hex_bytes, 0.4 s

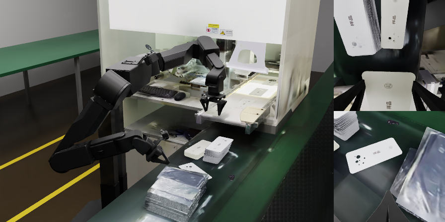R 0 771 1483, 74 67 6, 8 1 -100, 0. L 226 663 1808, -1 100 -1, -82 -1 58, 71. Base. Camera 852, 0 34 94, 100 0 0

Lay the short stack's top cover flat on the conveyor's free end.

800800800800800800FFF4236C08548047DE764575800800800
